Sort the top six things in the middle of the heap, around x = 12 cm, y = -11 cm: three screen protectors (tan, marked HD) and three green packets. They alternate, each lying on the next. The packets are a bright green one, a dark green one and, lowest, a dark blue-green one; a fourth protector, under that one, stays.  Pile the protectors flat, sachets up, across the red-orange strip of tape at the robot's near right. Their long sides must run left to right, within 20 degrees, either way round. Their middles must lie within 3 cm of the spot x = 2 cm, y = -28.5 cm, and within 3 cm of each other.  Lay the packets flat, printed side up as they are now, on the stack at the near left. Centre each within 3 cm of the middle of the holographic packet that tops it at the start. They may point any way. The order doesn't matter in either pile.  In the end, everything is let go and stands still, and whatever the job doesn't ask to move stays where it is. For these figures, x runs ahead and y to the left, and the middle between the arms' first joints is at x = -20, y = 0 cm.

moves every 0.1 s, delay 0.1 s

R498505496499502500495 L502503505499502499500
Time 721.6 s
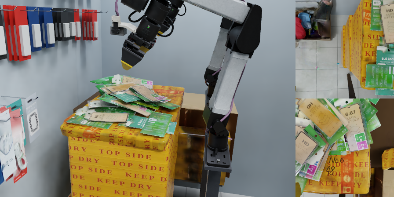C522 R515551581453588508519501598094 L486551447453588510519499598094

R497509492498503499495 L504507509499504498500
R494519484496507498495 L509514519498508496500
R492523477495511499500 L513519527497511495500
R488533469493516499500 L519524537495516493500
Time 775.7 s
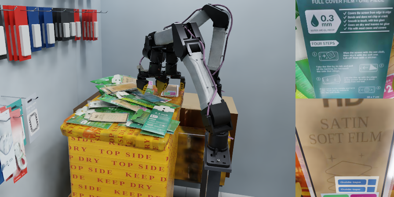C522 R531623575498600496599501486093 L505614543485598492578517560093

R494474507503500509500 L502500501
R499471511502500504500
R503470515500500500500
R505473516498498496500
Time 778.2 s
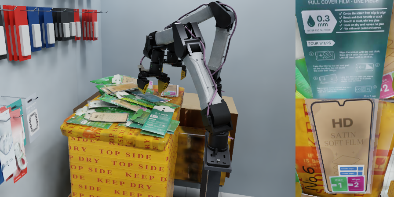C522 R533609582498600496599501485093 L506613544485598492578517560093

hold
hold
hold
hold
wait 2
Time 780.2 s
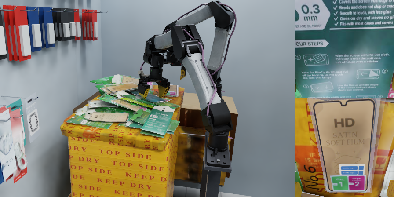C522 R532609583498600496599501486093 L507619542487598486578519559093

L498505503500500500500
L500500500
hold
L500499500
L500498500
L500497500
L501497501
L501495501
L500495501
L500495501500500500495
L500495501500500500495
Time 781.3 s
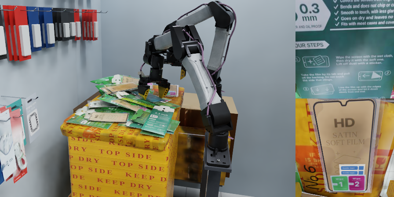C522 R532609583498600496599501486093 L507620542487598486578519559092

L500496501500500500494
L500496502500500500494
L500496502501500500495
L500496503501500501495
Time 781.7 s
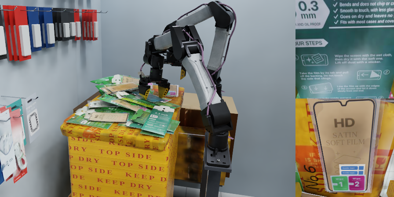C522 R532609583498600496599501486093 L507620541488598485578519559089

L499496503501500501507
L499496503
L500491502502500501500
L501486502503500501500
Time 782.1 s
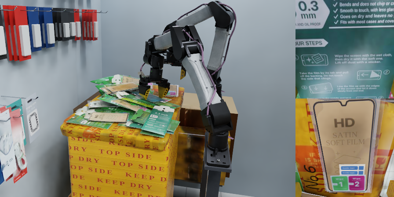C522 R532609583498600496599501486093 L507620541488598485578519559088

L508483492502500500500
L516481482500500499500
L527473467498500498500
L534466459498500498500
L530459453501504498500
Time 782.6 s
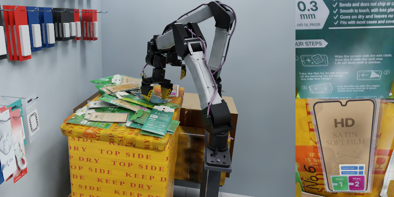C522 R532609583498600496599501486093 L512618534490598481578520559089

L522455450505509499500
L507463444509518499500
L495475440511526499500
L484485437513532499500
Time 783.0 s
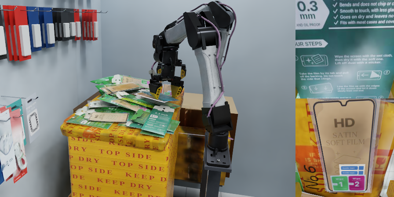C522 R532609583498600496599501486093 L520608511491598481585518549089

L480490440514536499500
L480491445515540500500
L481491448515542501500
L483497458514539502500
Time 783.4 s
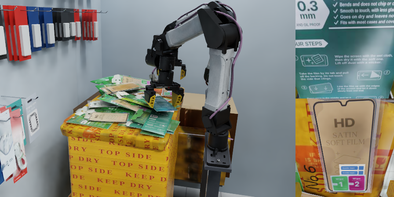C522 R532609583498600496599501486093 L515607489492599490595511530089

L486502467512536502500
L490511484510529502500
L492517495509523503500
L493519505508517504500
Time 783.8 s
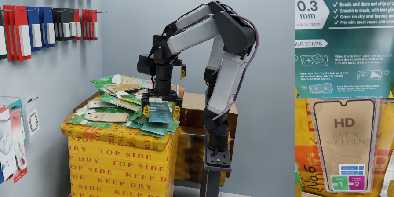C522 R532609583498600496599501486093 L512610474494600497600506506089

L493518509508511505500
L491512511508507505500
L491508511507505505500
L491503510506503504500
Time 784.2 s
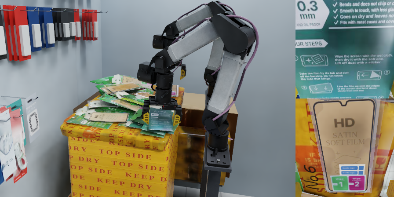C522 R532609583498600496599501486093 L513617473494600499600506496089

L493500509506503504500
L495498508505502503500
L496498507505502502500
L497498507505502502500
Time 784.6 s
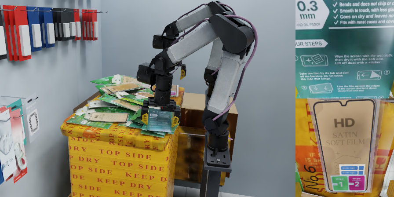C522 R532609583498600496599501486093 L511618474492600501600508496089

L497498507505502502500
L497498507505502502500
L497498506505502502500
L497498506505502502500
L497497505504502502500
L497497505504501502500
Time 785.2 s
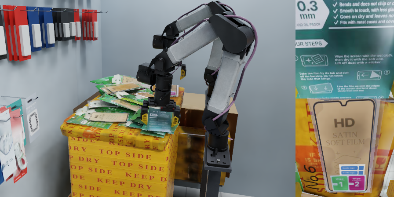C522 R532609583498600496599501486093 L511618474492600502600508495089

L498497504503501502500
L497497504503501502500
L498497504503501502500
L498497504503501502500
L498497504503501502500
L498497504503501502500
L498497504503501502500
L498497504503501502500
L498497503503501501500
L498497502
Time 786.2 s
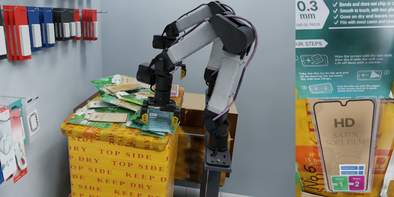C522 R532609583498600496599501486093 L511618475492600504599509494089

L499498502
L499498501
L499498501
L499498501
L498498501501500501514
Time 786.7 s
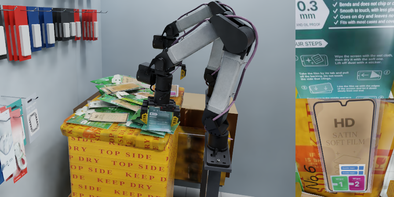C522 R532609583498600496599501486093 L511618475492600504599508494089

L498498501501500501506
L498498501501500501505
L499498501
L499498500
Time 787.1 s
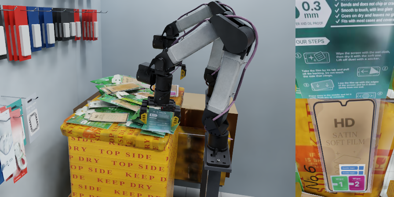C522 R532609583498600496599501486093 L511618476492600505599509494093

L499498500
L497492501502500503500
L496487502503500506500
L494473506505500509500
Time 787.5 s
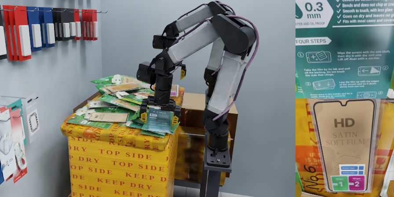C522 R532609583498600496599501486093 L511617476490599506599510494093

L494463510506500510500
L495451516505500509500
L495441522504499508500
L497442522503498505500
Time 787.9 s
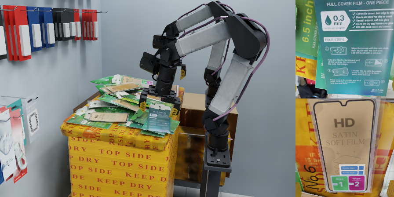C522 R532609583498600496599501486093 L509605479480597513598521493093

L501449517501497503500
L504462510499496500500
L505470507498496499500
L503481503497496499500
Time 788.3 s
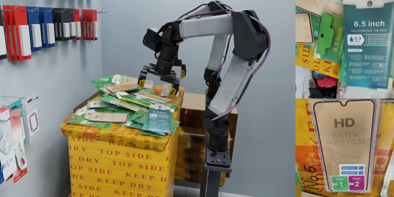C522 R532609583498600496599501486093 L508589487475595519596526494093

L501488502497496499500
L500494500497497499500
L499496500497497500500
L498497500
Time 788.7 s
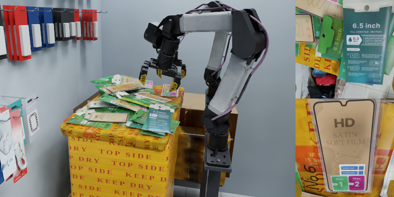C522 R532609583498600496599501486093 L509586487476596517597525495093

L497497501
L496496501
L496496502
L496496502
L496496502
L496496502
L496496502
L496496502
L496496502
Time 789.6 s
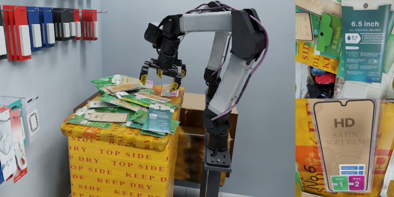C522 R532609583498600496599501486093 L509585487476596516597525495093

L497497502
L498499501
hold
hold
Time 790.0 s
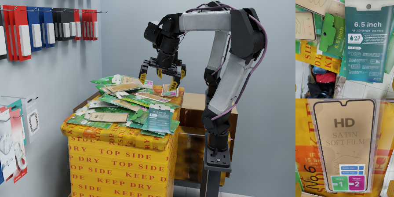C522 R532609583498600496599501486093 L509585488475596515597526496093

hold
hold
hold
hold
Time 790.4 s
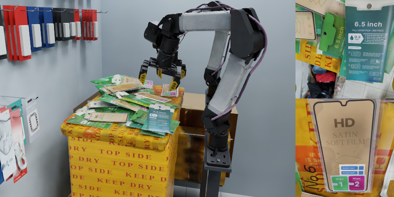C522 R532609583498600496599501486093 L509585488475596515597526496093

hold
hold
hold
hold
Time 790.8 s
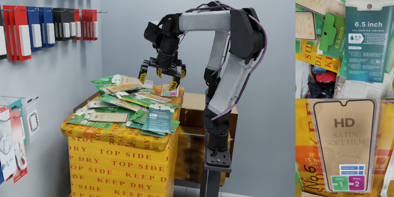C522 R532609583498600496599501486093 L509585488475596515597526496093

hold
hold
hold
hold
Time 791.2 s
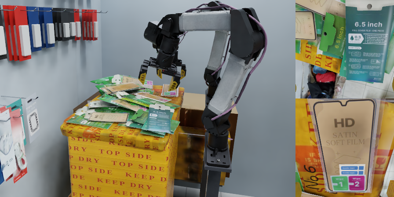C522 R532609583498600496599501486093 L509585488475596515597526496093

done
